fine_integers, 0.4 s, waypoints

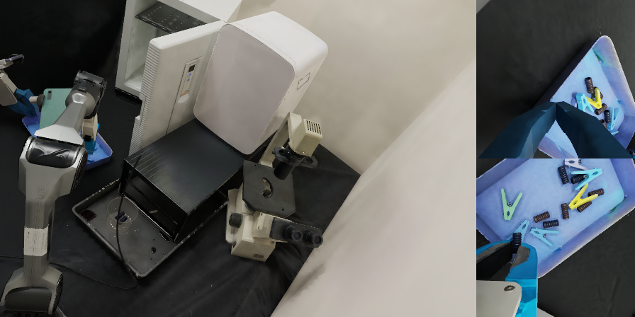R 359 37 75, 14 19 -97, 68 70 23, 11. L 329 276 47, 46 -37 -81, 53 -61 59, 0. Camera -109 -565 900, 71 23 -67, 57 -75 35
35868,3745,7486,11474,28411,3554,1083,32879,27600,4723,23847,9322,4144,0

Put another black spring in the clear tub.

33406,-550,8998,17277,25410,4207,0,32749,27759,4434,24015,9383,4164,0
